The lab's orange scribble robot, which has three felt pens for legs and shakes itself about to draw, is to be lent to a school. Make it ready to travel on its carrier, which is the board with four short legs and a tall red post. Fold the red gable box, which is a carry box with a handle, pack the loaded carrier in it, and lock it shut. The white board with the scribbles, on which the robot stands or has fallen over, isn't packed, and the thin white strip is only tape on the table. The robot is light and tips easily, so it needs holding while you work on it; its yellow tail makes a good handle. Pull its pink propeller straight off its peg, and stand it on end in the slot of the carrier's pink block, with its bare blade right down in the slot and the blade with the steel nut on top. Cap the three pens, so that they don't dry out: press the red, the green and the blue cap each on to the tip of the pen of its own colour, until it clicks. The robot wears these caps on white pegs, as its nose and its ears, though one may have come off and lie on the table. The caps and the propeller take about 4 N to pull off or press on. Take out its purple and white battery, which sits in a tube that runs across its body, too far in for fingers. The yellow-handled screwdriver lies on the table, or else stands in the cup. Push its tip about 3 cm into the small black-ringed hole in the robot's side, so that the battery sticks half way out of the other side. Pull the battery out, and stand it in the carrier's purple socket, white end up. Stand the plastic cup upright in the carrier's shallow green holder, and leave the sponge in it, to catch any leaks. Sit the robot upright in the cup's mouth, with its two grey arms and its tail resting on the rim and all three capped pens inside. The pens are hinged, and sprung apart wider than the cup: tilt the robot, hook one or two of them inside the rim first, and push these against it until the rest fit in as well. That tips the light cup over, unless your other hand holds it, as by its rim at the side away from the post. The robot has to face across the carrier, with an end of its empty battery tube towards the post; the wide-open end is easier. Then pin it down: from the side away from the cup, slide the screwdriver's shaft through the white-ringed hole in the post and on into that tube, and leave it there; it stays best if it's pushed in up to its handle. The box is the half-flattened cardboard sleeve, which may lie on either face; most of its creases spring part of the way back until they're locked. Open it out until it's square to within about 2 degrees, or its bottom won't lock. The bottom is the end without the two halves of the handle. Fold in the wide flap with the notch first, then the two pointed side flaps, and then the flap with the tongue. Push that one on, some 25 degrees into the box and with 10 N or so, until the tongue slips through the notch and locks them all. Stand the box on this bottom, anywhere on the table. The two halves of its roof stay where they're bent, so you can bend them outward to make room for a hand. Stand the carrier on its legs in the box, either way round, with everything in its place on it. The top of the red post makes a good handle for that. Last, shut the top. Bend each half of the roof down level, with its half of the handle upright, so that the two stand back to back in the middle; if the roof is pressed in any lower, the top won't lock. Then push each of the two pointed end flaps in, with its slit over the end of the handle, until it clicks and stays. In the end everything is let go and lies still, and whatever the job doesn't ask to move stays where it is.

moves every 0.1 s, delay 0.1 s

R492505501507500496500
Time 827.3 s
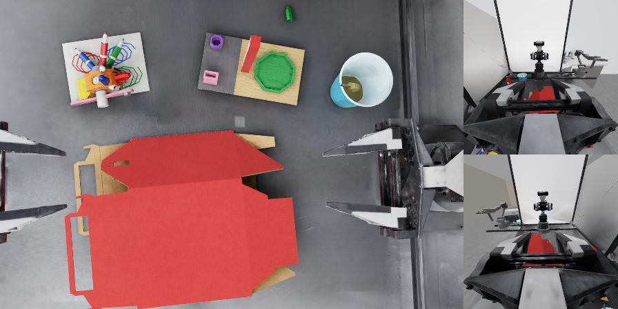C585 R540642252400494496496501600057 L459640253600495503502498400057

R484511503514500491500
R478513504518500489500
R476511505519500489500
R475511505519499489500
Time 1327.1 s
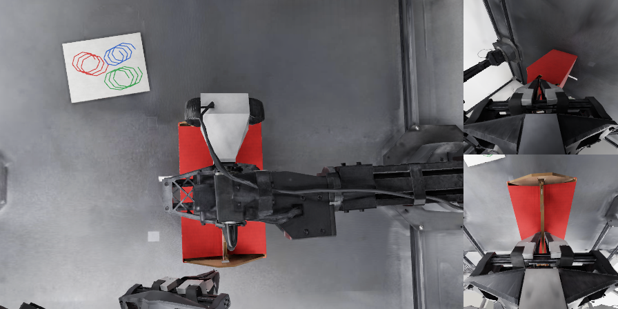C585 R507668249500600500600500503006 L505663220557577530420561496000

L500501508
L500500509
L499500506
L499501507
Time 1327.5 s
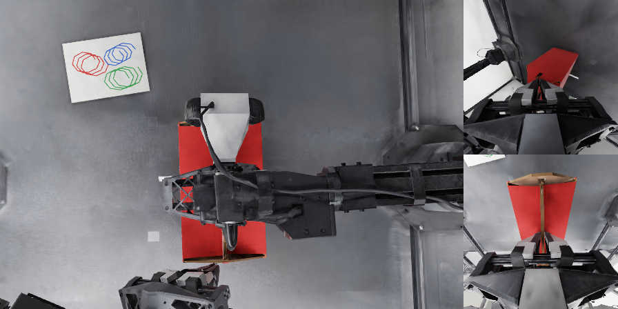C585 R507668249500600500600500503006 L505663222557577530421561496000

L500502510
L500502512
L501502513
L501502511
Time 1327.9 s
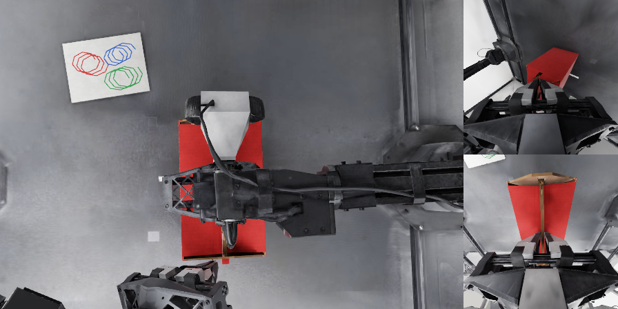C585 R507668249500600501600500502006 L505663223557577529421561497000

R500500497 L501502509
R500500497 L501502508
R500500497 L501502508
R500500497 L501502508
R500500497 L501502508
R500500497 L501502508
R500500498 L501502508
R500500498 L501502508
R500500498 L502502507
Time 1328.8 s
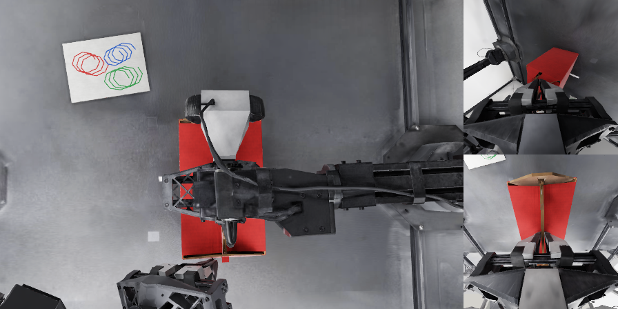C585 R507668250500600501600500502006 L505663224558577528421561497000

R500500497 L501502507
R500500497 L501502505
R500500497 L500501498
R500500498 L499501493
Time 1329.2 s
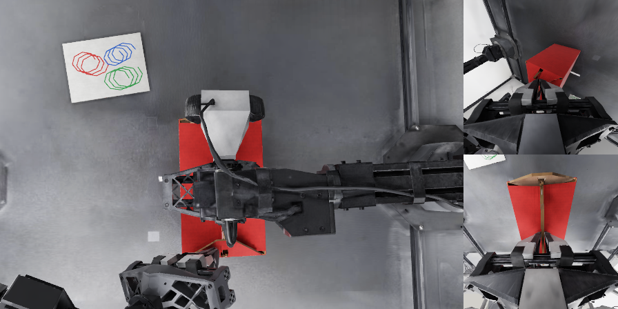C585 R507668250500600501600500502006 L505663227556577530420560495000

R500500497 L499501493
R500500498 L499501493
R500500498 L499501493
R500500498 L499501493
R500500498 L499501494
L499501496
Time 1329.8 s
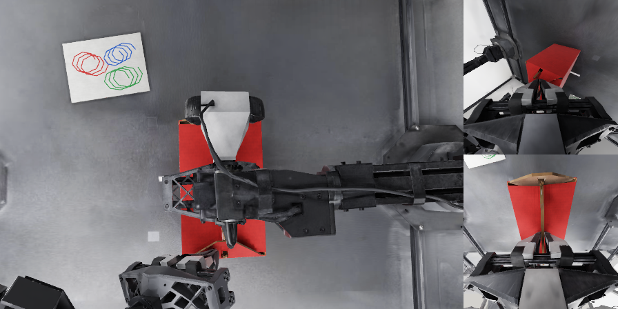C585 R507668249500600501600500502006 L505663227557577530420560496000

L500501497
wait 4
R500500501500500500514 L500500490500501500500
R500499502500500500510 L500498482
R500494502501500500515 L501498471500501500514
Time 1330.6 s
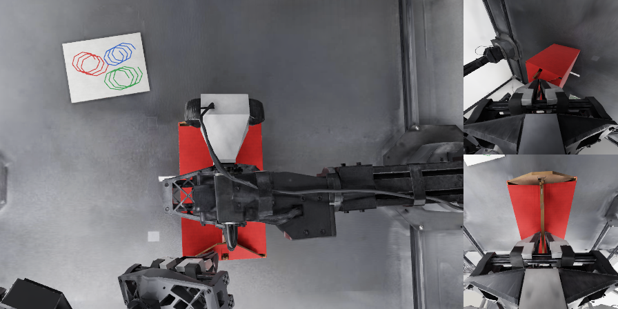C585 R507668248500600500600500503012 L505663225557577530420560496000

R499489504501500501508 L502499463500501500505
R499483506501500501505 L498497466500501500513
R499479508 L495493473499500500510
R499476510 L493490479499500499524
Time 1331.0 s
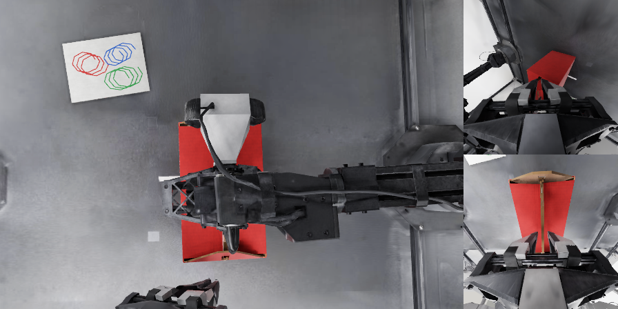C585 R507665248500600499600500503023 L504662216556577530420560498011

R499476512 L493489481499500499517
R498476513 L492489481500500499524
R498477514 L492487480500500499517
R499483522500501503500 L493490482499500500517
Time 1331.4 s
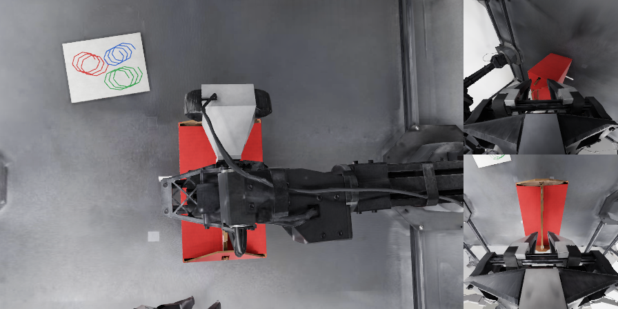C585 R508655249499600499600501504023 L501658210557577530420560498042

R499488529498501506500 L495493486499500500509
R500490539496501512489 L498497491499500500505
R503492545494500515489 L500498494
R503496538495500512494 L501500495
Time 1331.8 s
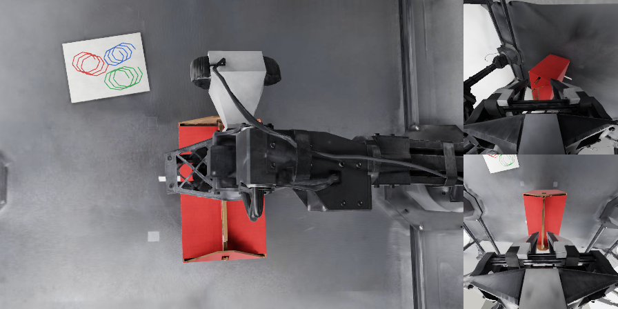C585 R507650257489599495599511506016 L499655207556577530420560498055

R503497538495500513494 L501500495
R504498539494499515495 L501501495
R503498536495500512500 L501501495
R504501538495501513493 L501501495
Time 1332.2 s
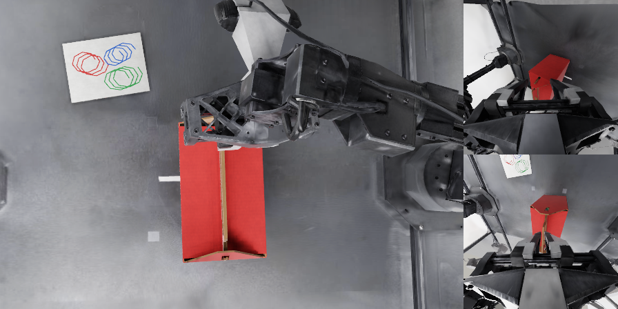C585 R508648269472595487595529507006 L499655207556577530420560497055

R504505538493499516493 L501501495
R504513537492499519500 L501500496
R504519537491501519500 L501500497
R503516524494501512500
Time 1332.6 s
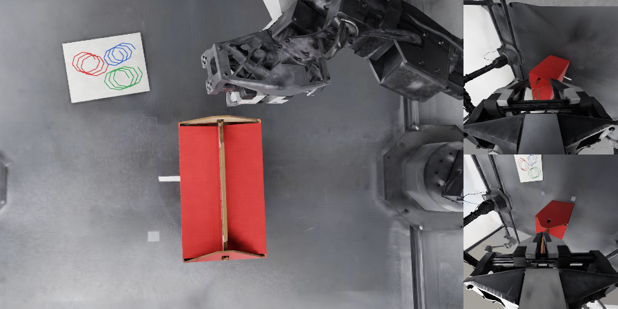C585 R509649280454586478587548507000 L499655206556577529420560497055

R503519513495501509500
R503520507496500507500
R502519508497501506500
R503518506498502503500
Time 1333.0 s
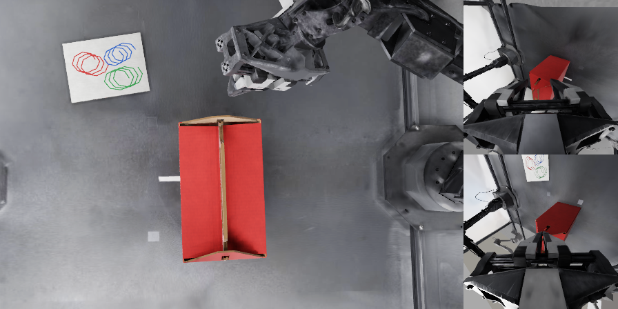C585 R510655283444578472581559505000 L500655206557577529420560497055

R502515503
R502513502
R502512501
R501512500
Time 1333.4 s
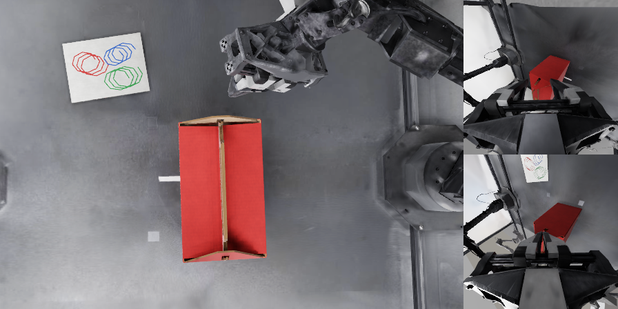C585 R510659283442577472579561502000 L500655206557577529420560497055

R501512499
R501512499
R501509500
R501507501
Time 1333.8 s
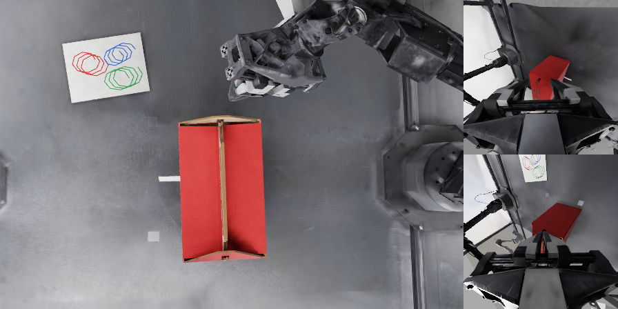C585 R510661282442576472579561502000 L500655206556577529420560497055

R501505502
R501504502
R501504502
R501504502
R501505503
R501505502
R501504502
R500504503
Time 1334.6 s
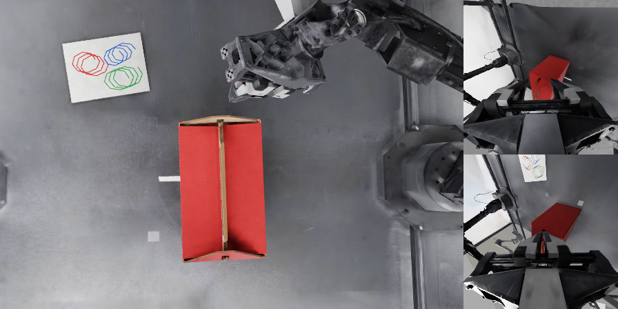C585 R511662282442576472579561502000 L500655206557577529420560497055

R500504502
R500503502
R500503502
R500503502
R500504503
R500504503
R501504502
R501503502
R500503502
R500503502
R500503502
R500503502
R501503502
R500503502
R500503502
R500503499
R500503496
R501503493
R501503494
R501502494
R501502494
